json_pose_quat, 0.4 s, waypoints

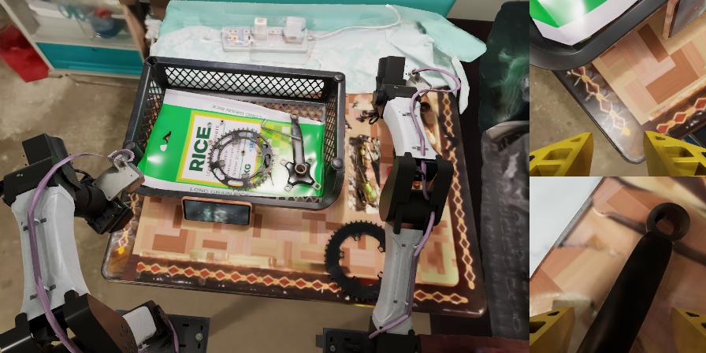R 600 -312 15, 41 -46 -79, -74 -68 1, 66. L 229 326 136, 19 -15 -97, -58 -81 2, 35. Camera 27 19 868, 38 1 -92, 8 -100 2
{"right": {"position": [0.600, -0.312, 0.015], "rotation": [0.137, 0.867, -0.377, 0.296], "gripper": 0.066}, "left": {"position": [0.229, 0.326, 0.136], "rotation": [0.045, 0.945, -0.303, 0.115], "gripper": 0.035}}

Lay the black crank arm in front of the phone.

{"right": {"position": [0.603, -0.313, 0.017], "rotation": [0.133, 0.865, -0.381, 0.299], "gripper": 0.012}, "left": {"position": [0.228, 0.325, 0.140], "rotation": [0.041, 0.945, -0.301, 0.117], "gripper": 0.036}}
